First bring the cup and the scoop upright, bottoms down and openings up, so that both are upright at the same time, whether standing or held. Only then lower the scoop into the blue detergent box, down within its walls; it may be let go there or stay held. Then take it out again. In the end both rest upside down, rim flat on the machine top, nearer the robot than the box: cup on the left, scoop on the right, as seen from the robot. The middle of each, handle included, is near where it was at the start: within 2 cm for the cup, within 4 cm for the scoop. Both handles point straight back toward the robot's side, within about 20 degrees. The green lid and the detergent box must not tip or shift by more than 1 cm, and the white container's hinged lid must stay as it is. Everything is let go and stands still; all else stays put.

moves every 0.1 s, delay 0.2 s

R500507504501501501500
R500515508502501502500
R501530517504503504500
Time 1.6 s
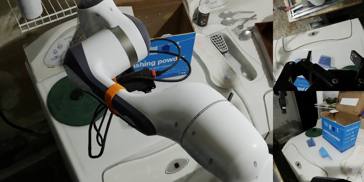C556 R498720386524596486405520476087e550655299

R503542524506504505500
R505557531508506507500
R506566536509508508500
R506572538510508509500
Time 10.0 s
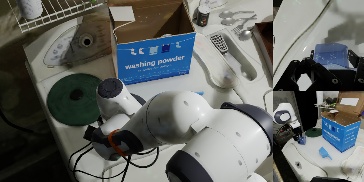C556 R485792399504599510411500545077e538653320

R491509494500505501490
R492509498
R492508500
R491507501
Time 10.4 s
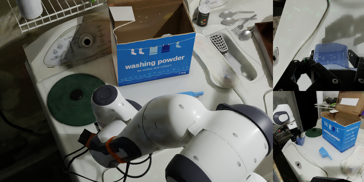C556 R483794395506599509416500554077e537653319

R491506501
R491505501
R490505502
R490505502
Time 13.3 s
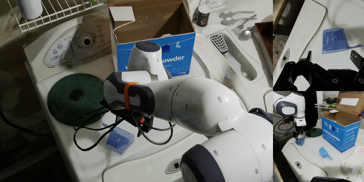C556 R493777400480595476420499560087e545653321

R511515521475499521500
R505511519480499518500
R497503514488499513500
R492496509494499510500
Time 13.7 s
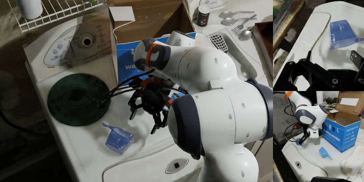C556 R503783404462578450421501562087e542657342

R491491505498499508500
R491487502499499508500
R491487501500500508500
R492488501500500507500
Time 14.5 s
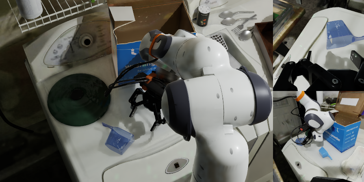C556 R501783407456570443420499561087e540661352

hold
hold
hold
R498502497500500499460
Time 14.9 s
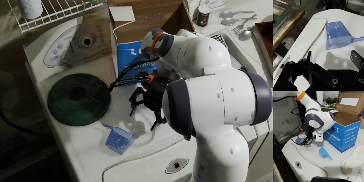C556 R501783407455569443421498561087e540661352

R497505496500500499460
R494510492500500499460
R492515489500500499467
R489522485500500499477
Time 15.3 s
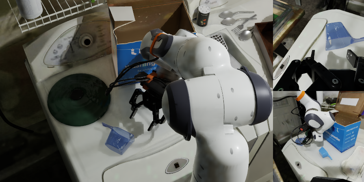C556 R501783407455569443420498560069e540661352

R488528484501500499486
R487531484
R487532484
R489528486
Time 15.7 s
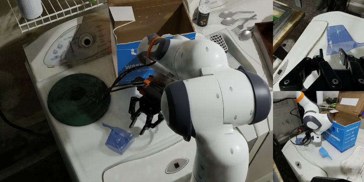C556 R498786403455567442420498560041e539661352

R491525489502500498500
R494520493503500498500
R496517496503500498500
R498514498503500498500
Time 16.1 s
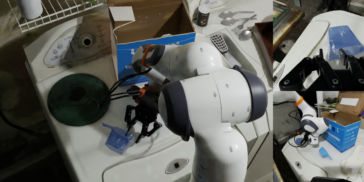C556 R494791398455567441420498560041e538661353

R499512499
R499511500
R499511500
R499511500
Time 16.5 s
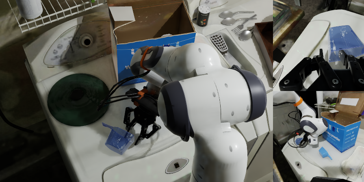C556 R494792397455568442420498559041e538661353

R499509499
R500506499
R501503500
hold
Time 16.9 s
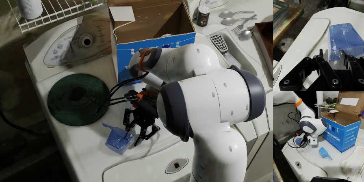C556 R493794397456569443420498559041e537661353

R501500502
hold
hold
hold
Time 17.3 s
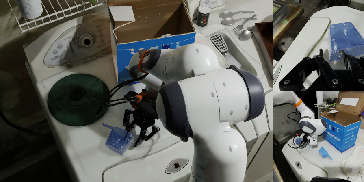C556 R493795397456570443420498560041e537662353

hold
hold
R500499500499500500460
R500499500499500500460
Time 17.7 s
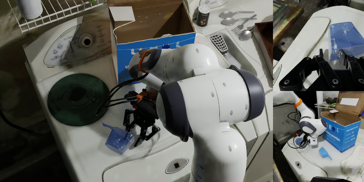C556 R493795397456570443420498560041e537662353

R500499500499500500462
R500499500499500500471
R500499501499500500481
R500499501499500500490
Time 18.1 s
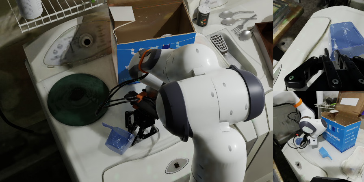C556 R493795397456570443420498560014e537662353

hold
hold
hold
hold
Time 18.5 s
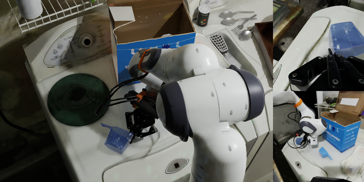C556 R493795398456570443420498560002e537662353

hold
hold
hold
R500497499501499501498
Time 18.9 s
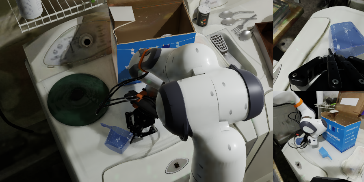C556 R493795398456569443420498560002e537662354

R499494500502498502498
R497490502506495505498
R496487504510491509498
R492483508516486514498
R488479510521482518498
R485478512526479521498
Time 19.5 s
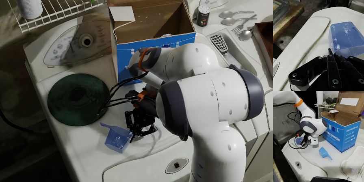C556 R493794399456569443417492555002e537662353

R482479514530477522498
R482482515533476522498
R482484514534475522498
R482486512534474521498
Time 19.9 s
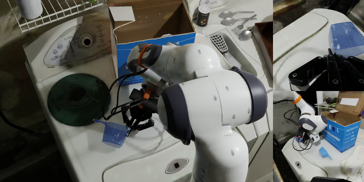C556 R489790403452571449412464532002e538660351

R482487510534474520498
R482488509535474519498
R482489508536474518498
R482490507536473517498
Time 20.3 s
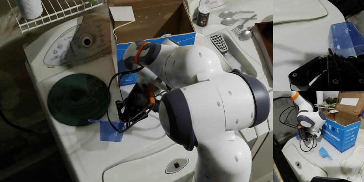C556 R483786408448574458420441494002e538659347

R482491506536473516498
R482492505537473515498
R482494504537473514498
R483495501538473512498
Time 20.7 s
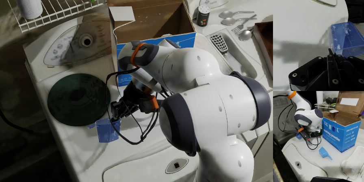C556 R477785411444576467439435454002e538658344

R484496500538473511498
R486498498537474510498
R488499497536475509498
R492501496531479507498
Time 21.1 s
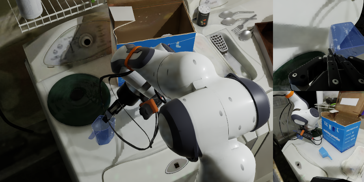C556 R470784413440577477466449421002e537657342

R495503496527483505498
R498503496521488503498
R501504497516492501498
R503503497512496500498
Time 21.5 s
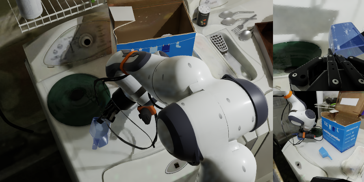C556 R466786413437576484488470405002e536657341

R504503498509498499498
R504501499507499499498
R504500499506499499498
R504500499505500499498
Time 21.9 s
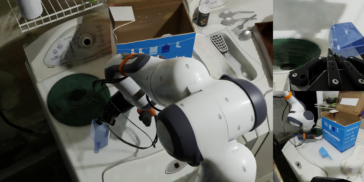C556 R465787413436576486494477403002e536657341

R504500499505500499498
R504500499505500498498
R504499499504500499498
R504499498503500499498
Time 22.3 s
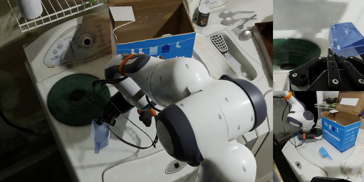C556 R465788413436576487494478403002e536657340

R504499498
R504499499
R503499499
hold
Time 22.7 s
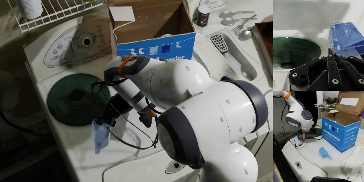C556 R466788413437577489494482402002e536656339

hold
hold
hold
hold
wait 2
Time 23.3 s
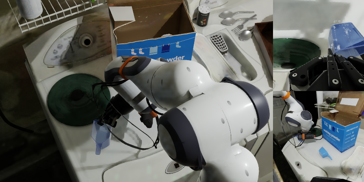C556 R467788412437577490494482402002e536656338

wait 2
R499499500500500500540
R500499500500500500540
R502496501500500500540
R504493501500500500540
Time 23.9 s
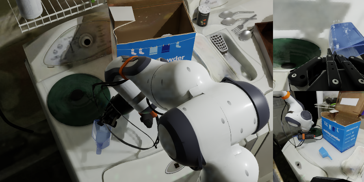C556 R467788412437577490494482402010e536656338

R510485502500500500540
R515478502499500499540
R527472503498504497540
R536469505497508495537
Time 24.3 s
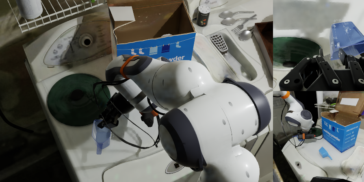C556 R468786413437577491494483402045e537656337

R550471506497516492529
R559474507496523489520
R569483509497531487511
R576491513498538485500
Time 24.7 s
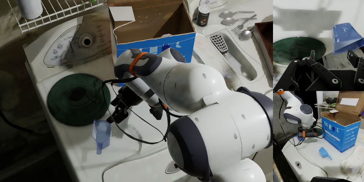C556 R478778417441580495485483403081e541654330

R580498514500542486500
R581501515502545487500
R581502516504546490500
R579501516506546492500
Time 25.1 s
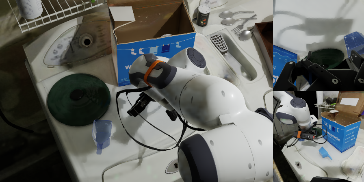C556 R500776423453587514449486415087e545653319

R576501516508545495500
R574500516509543497500
R563500514509537499500
R553500513509533501500
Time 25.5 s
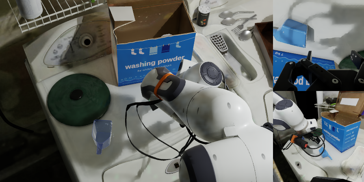C556 R525777430473589537416496446087e546653313

R539500511508525502500
R527502509506519502500
R514504507503510501500
R507505506501505500500
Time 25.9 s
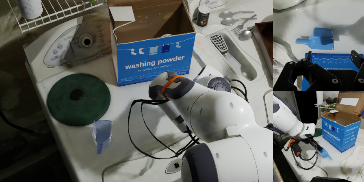C556 R541776433486584552403500475087e547653313

R503503506
R502502507
R501502507
R501502507
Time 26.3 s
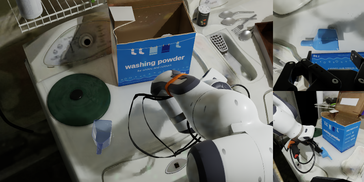C556 R543776433488584554402499480087e549653315

R501502506
R501502505
R501501503
hold
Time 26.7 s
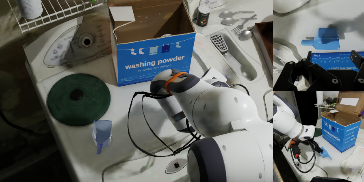C556 R543776434489583554402499481087e549653316

hold
hold
hold
hold
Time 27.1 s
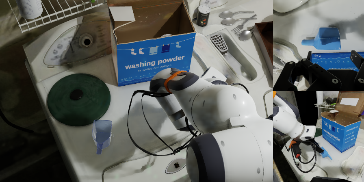C556 R544777435490584554402500482087e549653318

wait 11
R500501498
R500501498
R500501498
hold
hold
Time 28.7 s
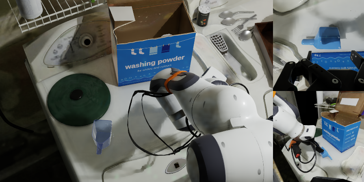C556 R544777435490583554402500482087e549653318

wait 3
R500502501
R499504501
R499508502
R498510503
R498512507
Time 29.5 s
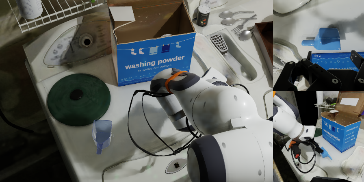C556 R544777434489584554402499481087e549653318

R499514511
R501517513500502498500
R503518515500502497500
R504522518500502496500
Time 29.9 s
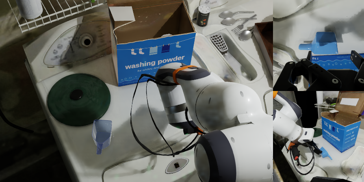C556 R542780432487583554402497481087e552653321

R503525521500501496500
R503529522499500497500
R503533523
R502533521
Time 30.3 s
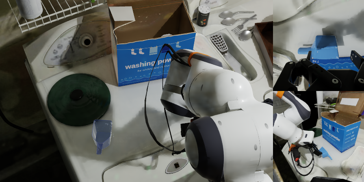C556 R542784433488583555402497482087e548654328

R502531519
R502525517
R502520515
R502514512
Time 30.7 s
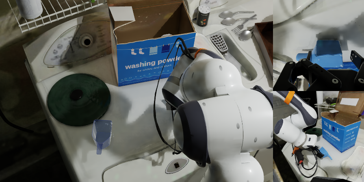C556 R542791436488583554402498482087e544655337

R502510510
R503507509
R503506509
R503506509
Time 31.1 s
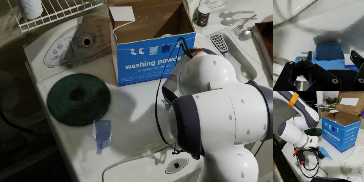C556 R541794437489584554402499482087e542656340

R503506508
R503506507
R502505505
R501503503
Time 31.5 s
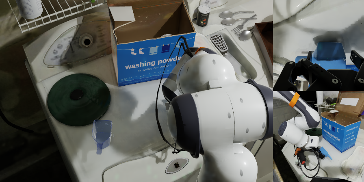C556 R542795438489583554402499482087e542657341

hold
hold
R499498499
R499498499
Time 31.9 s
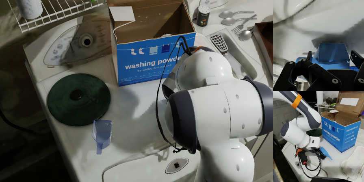C556 R542796439490584554402500482087e541657344

R499498498
R499498498
R499498499
R499498499
R499498499
R499498499
R499498499
R499498499
R499498499
R500499498
R500499498
R500500498
R500501497
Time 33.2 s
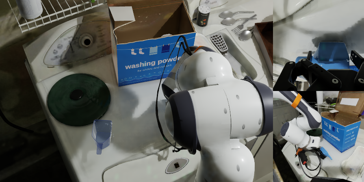C556 R542796440490584554402499482087e541657343

R500501497
R500501498
hold
hold
hold
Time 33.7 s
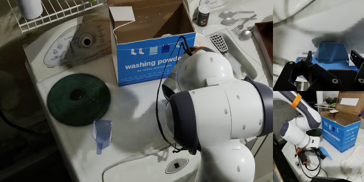C556 R542796439490584554402499482087e541657343

R500500500500500500460
R500500500500500500460
R500500500500500500460
R500500500500500500460
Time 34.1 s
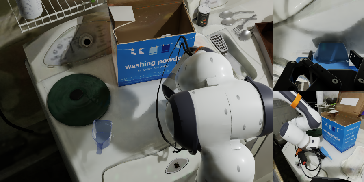C556 R542796439490584554402499482079e541657343

R500500500500500500460
R500500500500500500460
R500500500500500500460
hold
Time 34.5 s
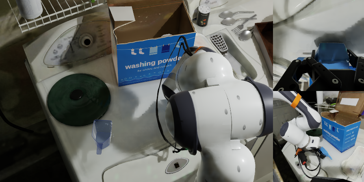C556 R542796439490584554402499482073e541657343

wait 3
R500496500
R500491500
R500481500501499501490
R501472500502499502490
R502457500506497506490
R503444500509494509490
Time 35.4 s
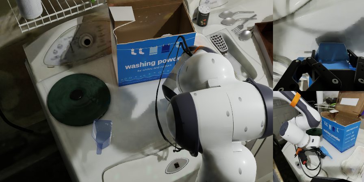C556 R542793440489583555402499481073e542656341

R505429500516490515490
R505418499521487521490
R508409497527485525490
R509404495530483526490
